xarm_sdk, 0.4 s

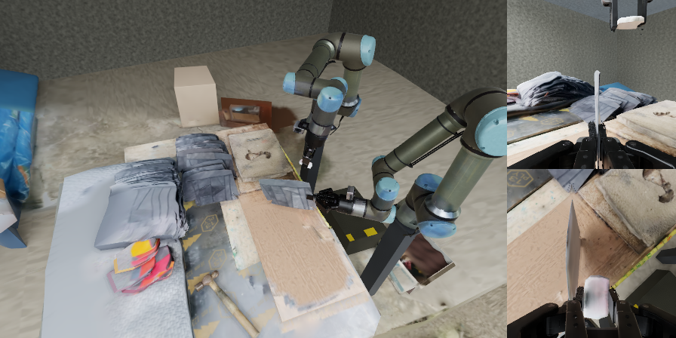R 435 133 280, 8 -12 -99, -74 -67 2, 31. L 435 196 139, 74 -68 -5, -68 -74 -4, 5. Camera 959 823 1057, -28 -66 -70, -92 40 0
right.set_servo_cartesian([435.0, 133.0, 279.6, 179.0, -8.2, -47.9])
right.set_gripper_position(299)
left.set_servo_cartesian([434.5, 196.2, 139.0, -141.1, -86.6, -81.5])
left.set_gripper_position(45)

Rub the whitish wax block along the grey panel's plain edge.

right.set_servo_cartesian([502.5, 10.4, 169.7, 179.5, -4.1, -59.5])
right.set_gripper_position(0)
left.set_servo_cartesian([434.5, 196.2, 138.9, -141.4, -86.5, -81.1])
left.set_gripper_position(3)
